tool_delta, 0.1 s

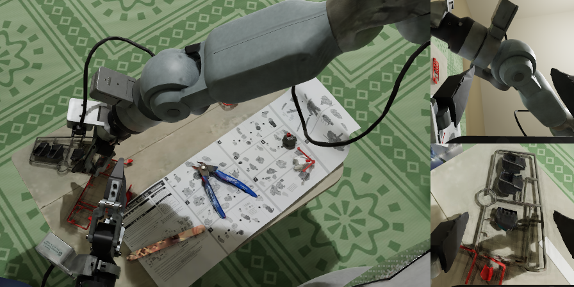R -251 927 460, -64 77 2, 3 0 100, 82. L -130 720 323, 16 -8 98, 13 -99 -10, 75. Camera 950, 0 89 45, 100 0 0

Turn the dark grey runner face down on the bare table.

R496502505500500500501 L500500500500500500501
